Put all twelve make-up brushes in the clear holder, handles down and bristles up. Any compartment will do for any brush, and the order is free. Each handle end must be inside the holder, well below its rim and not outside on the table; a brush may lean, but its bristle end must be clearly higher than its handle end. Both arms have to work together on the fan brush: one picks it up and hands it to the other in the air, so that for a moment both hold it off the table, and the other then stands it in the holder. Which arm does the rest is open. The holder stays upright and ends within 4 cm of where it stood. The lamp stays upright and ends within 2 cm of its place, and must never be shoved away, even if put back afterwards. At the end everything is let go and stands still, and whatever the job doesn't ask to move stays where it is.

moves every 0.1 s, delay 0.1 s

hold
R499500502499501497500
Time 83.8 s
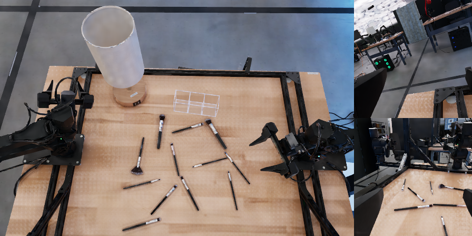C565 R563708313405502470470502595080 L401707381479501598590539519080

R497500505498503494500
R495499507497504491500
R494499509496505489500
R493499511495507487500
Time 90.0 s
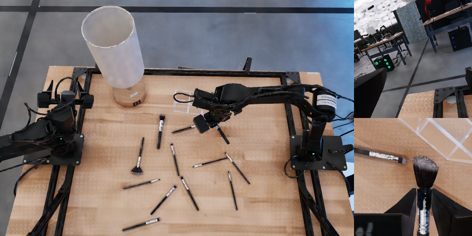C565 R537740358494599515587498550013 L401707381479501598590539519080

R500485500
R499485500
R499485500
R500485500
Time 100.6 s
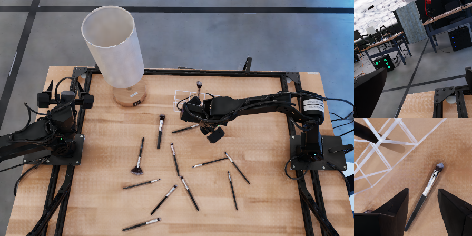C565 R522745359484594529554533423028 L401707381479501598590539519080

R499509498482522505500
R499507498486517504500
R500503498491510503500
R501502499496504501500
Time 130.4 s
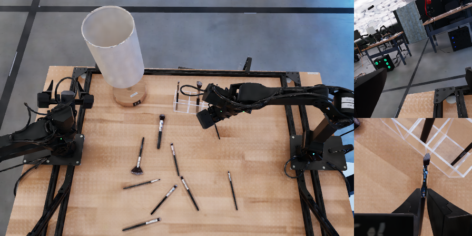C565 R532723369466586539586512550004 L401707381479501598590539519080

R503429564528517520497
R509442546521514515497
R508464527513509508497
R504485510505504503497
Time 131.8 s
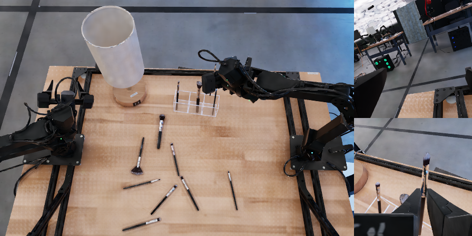C565 R534705389461560570591517537004 L401707381479501598590539519080

R499514500
R498514501
R498513502
R497512502
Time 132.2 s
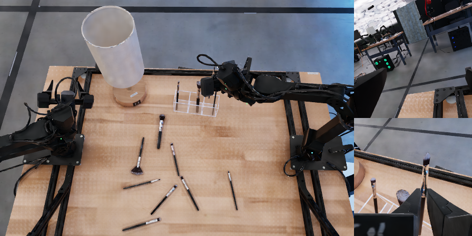C565 R533710389461560570591517537004 L401707381479501598590539519080

R498513502
R498513502
R498514501
R498513500
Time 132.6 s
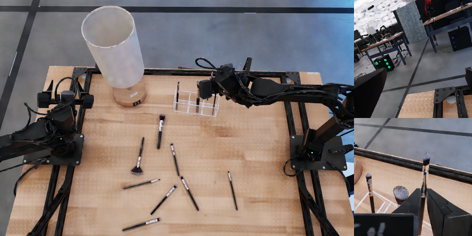C565 R533716390461560570591517537004 L401707381479501598590539519080

R498513499
R499513498
R499513498
R499513497
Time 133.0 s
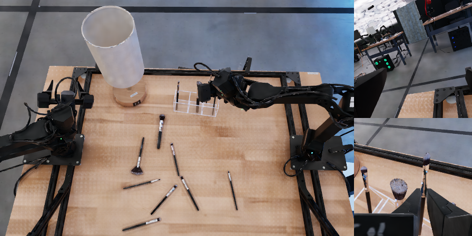C565 R532721389461560570591517537004 L401707381479501598590539519080

R499513496
R499512496
R499508497
R499505498
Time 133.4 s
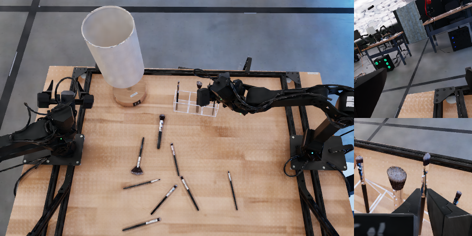C565 R532725388461560570591517537004 L401707381479501598590539519080

R500506498
R500505499500500500515
R500502499500500500515
R500500500500500500511
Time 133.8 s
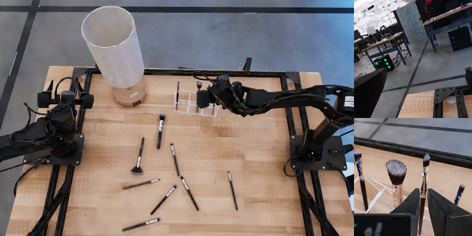C565 R532727387461560570591517537011 L401707381479501598590539519080

hold
hold
hold
hold
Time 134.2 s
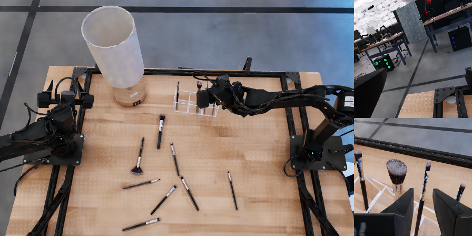C565 R532727387461560570591517537018 L401707381479501598590539519080

R501495497
R503491494
R503488492500500500506
R504488492500500500506
R504488493
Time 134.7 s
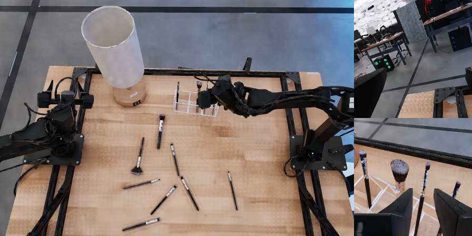C565 R533723384461560569591516538022 L401707381479501598590539519080

R503488492
R502493496
R501497499
hold
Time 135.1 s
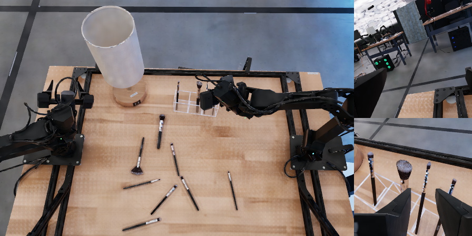C565 R534720383461560570591516537023 L401707381479501598590539519080

hold
hold
R498502496498500500500
R494510486493497500500
R490520470487494500500
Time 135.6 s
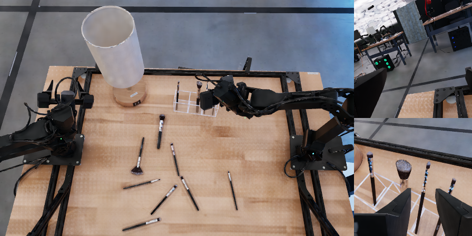C565 R533721381460562567591518538023 L401707381479501598590539519080

R489530455480492498500
R491537441473491496500
R497539431469492493500
R506538423466494490500
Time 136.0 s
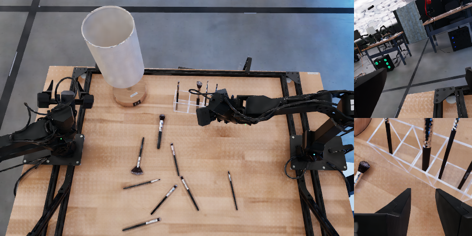C565 R530735358458583537588527540023 L401707381479501598590539519080

R515534419465497486500
R524528419466500482500
R531521423468502479500
R534514431472504478500
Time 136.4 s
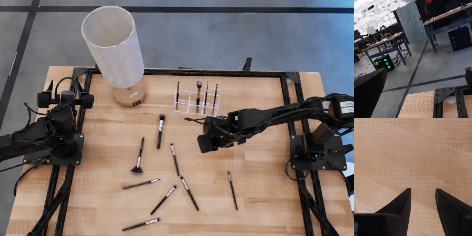C565 R539746326479598495593522528023 L401707381479501598590539519080

R534507441476505479500
R530502451481505481500
R524499464487504484500
R515499480493503490500
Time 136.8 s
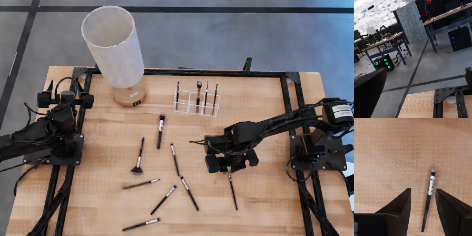C565 R550748308501596471598505518023 L401707381479501598590539519080

R505499492497502496500
hold
hold
hold
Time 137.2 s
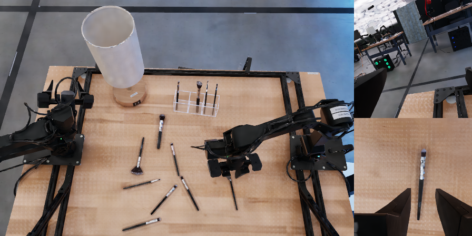C565 R552748304506594467599500516023 L401707381479501598590539519080

hold
R500505500
R500509499
R501513498
R500513498
R500513500
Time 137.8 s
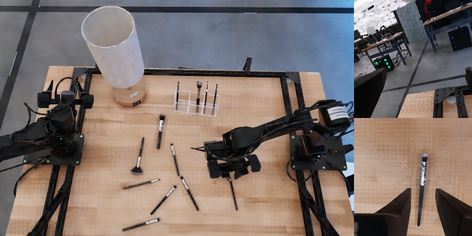C565 R552752304506594467599500516023 L401707381479501598590539519080

R500512500
R500507500
R500505500
R500505500
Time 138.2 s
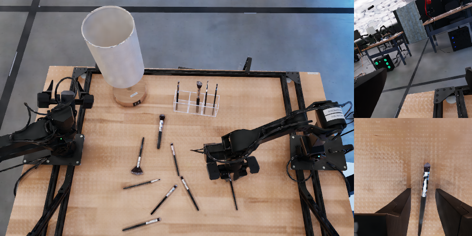C565 R552755304506594467599500516023 L401707381479501598590539519080

R500504500500500500477
R501503500500500500477
R500500500500500500488
R500500500500500500500
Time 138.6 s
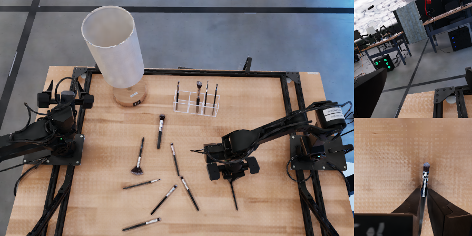C565 R552755303506594466599500517005 L401707381479501598590539519080

R502501500
R502501500
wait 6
R501495500
R501490500
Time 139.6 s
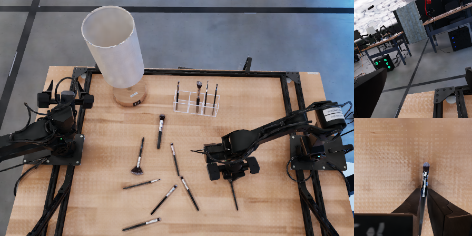C565 R553755303506594466599499517005 L401707381479501598590539519080

R499486500500501501496
R498485501
R497486501
R497485501
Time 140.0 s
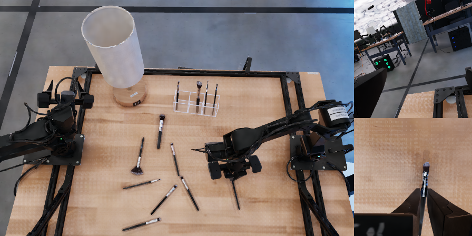C565 R553750304506594466599499516005 L401707381479501598590539519080

R497490501
R498496500
R498499500
hold
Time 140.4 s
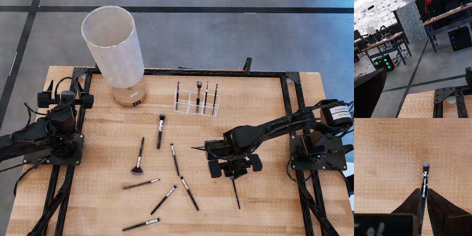C565 R553748304506594466599499516005 L401707381479501598590539519080

hold
R498499500
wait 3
R496499503501500502496
R484497513505499506496
R468494527510497513496
R454490542515495518496
R445483555520495521496
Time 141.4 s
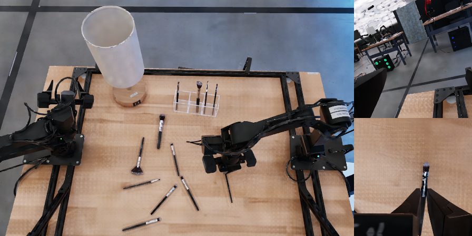C565 R541746313492597477597512520005 L401707381479501598590539519080

R440475569526496522496
R441466580531497522496
R446457589534499520496
R456449593535502516496
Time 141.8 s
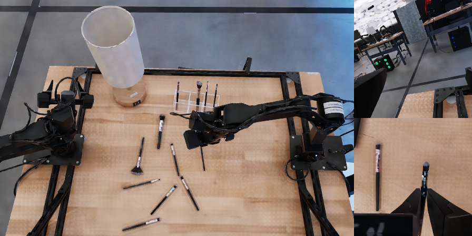C565 R518733344464592515589529534005 L401707381479501598590539519080

R468443593535505512496
R482443588533507508496
R492446578529509505496
R500453564524509502496
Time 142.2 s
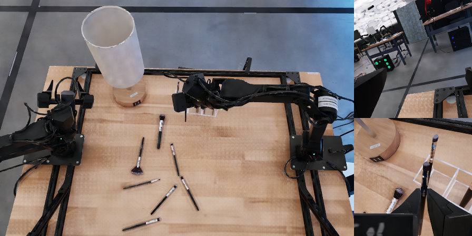C565 R509712380457571556589523540005 L401707381479501598590539519080

R504463547518508501496
R504478528511505500496
R502492511504502500496
hold
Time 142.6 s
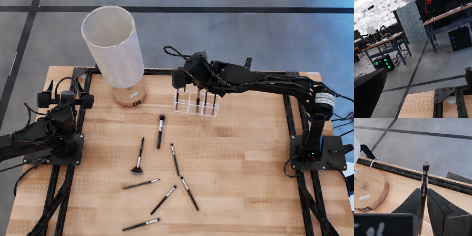C565 R510702392461560570591517537005 L401707381479501598590539519080

hold
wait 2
R500506500
R500511500
R500513500
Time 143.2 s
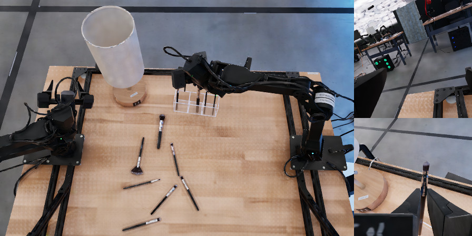C565 R510704393461560570591517537005 L401707381479501598590539519080

R500513500
R501514500
R501512500
R502513501
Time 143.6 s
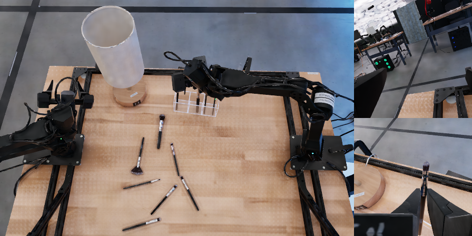C565 R510709392461560570591517537005 L401707381479501598590539519080

R502513501
R502513501
R502513501
R502512501
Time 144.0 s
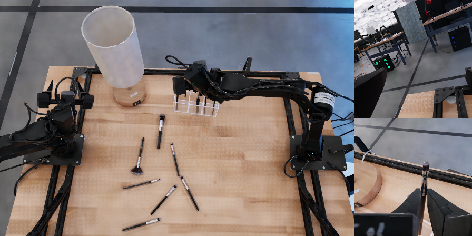C565 R511714393461560570591517536005 L401707381479501598590539519080

R502513500
R501513499
R500512498
R500512497
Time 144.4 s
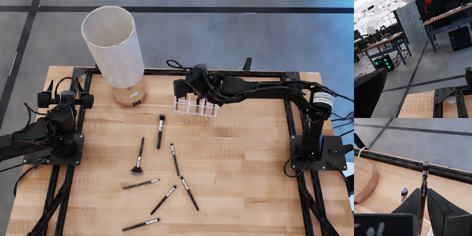C565 R511719392461560570591517537005 L401707381479501598590539519080

R499512496
R499512496
R500512496
R500508498
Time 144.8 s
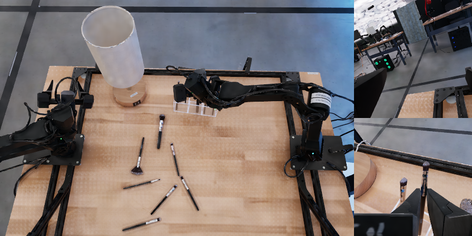C565 R511724391461560570591517537005 L401707381479501598590539519080

R500506499
R499505498
R500504499500500500514
R500502500500500500514
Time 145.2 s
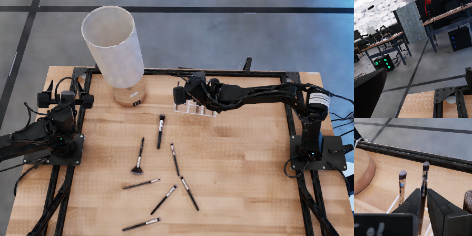C565 R511726390461560570591517537006 L401707381479501598590539519080

R500499501500500500511
hold
hold
hold
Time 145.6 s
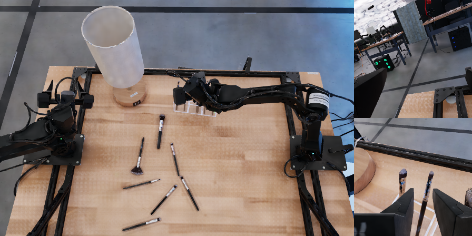C565 R511726390461560570591517537017 L401707381479501598590539519080

hold
R502495497
R503491493
R504489491500500500508
R504488492500500500508
